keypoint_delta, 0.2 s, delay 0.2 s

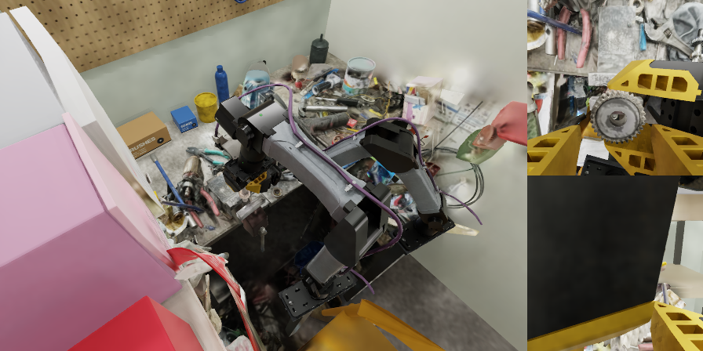R -52 598 418, -76 -21 -61, -63 1 78, 44. L -47 576 409, -19 96 19, 71 0 71, 52. Camera 827, 0 81 58, 100 0 0

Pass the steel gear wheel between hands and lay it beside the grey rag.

R500502500496502505504502495 L497509506491498502498499508
